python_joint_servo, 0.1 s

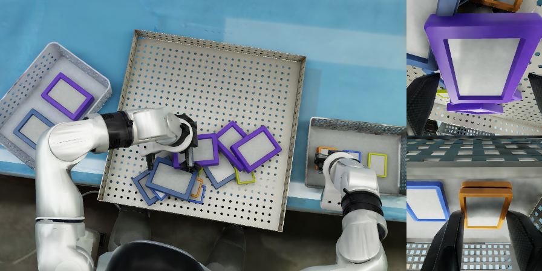R joints -86 -65 114 28 -68 -35 -5, 332 -269 24, 33 4 -94, -14 99 -1, 38. L joints -95 40 -100 8 95 -42 20, 276 23 48, 0 -37 -93, 94 32 -13, 82. Camera 135 -35 966, 19 5 -98, 25 -97 0
right.servo_j([-1.498, -1.126, 1.986, 0.491, -1.185, -0.609, -0.085])
right.gripper.move(0.038)
left.servo_j([-1.650, 0.698, -1.753, 0.132, 1.666, -0.742, 0.345])
left.gripper.move(0.082)

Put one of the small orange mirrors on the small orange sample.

right.servo_j([-1.497, -1.126, 1.989, 0.494, -1.191, -0.607, -0.100])
right.gripper.move(0.051)
left.servo_j([-1.647, 0.699, -1.762, 0.130, 1.653, -0.737, 0.340])
left.gripper.move(0.051)
